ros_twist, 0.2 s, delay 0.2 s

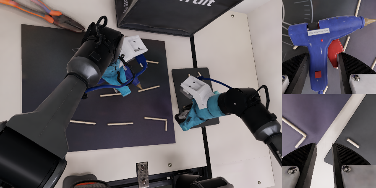R 221 -282 47, -1 0 -100, 57 -82 0, 24. L 334 -44 58, -1 -38 -93, -89 -42 18, 45. Camera 153 195 720, 17 -44 -88, -9 -90 43

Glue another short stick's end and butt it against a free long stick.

right_twist: {linear: {x: 0.020, y: -0.031, z: 0.003}, angular: {x: 0.01, y: 0.00, z: 0.67}}
right_gripper: {position: 0.024}
left_twist: {linear: {x: 0.000, y: 0.000, z: 0.000}, angular: {x: 0.00, y: 0.00, z: 0.00}}
left_gripper: {position: 0.000}
